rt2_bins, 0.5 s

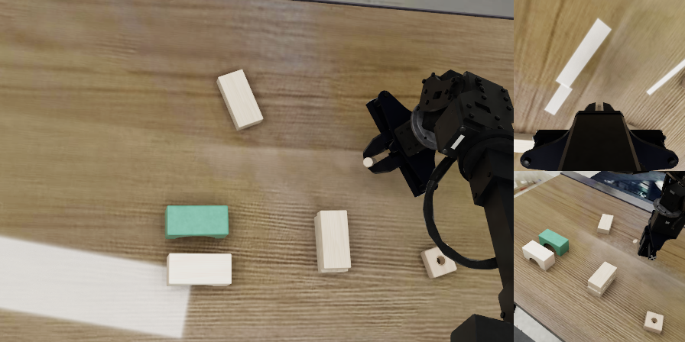R 325 -65 56, -4 12 -99, -90 -43 -2, 8. Camera 150 199 725, 23 -20 -95, -4 -98 19

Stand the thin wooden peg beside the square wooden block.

0 102 91 123 180 151 130 255
